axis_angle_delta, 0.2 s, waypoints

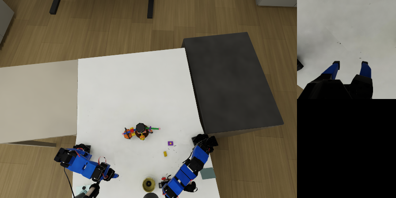R -164 -104 34, -1 2 -100, -100 -6 1, 13. L -85 148 93, -2 -3 -100, -58 -82 4, 45. Camera -25 -43 894, 33 -1 -94, -8 -100 -1

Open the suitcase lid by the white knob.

right position: 0.0 0.0 0.0; gripper: 0.8
left position: 0.0 0.0 0.0; rotation: -0.31 0.16 0.94 0.1; gripper: 4.6
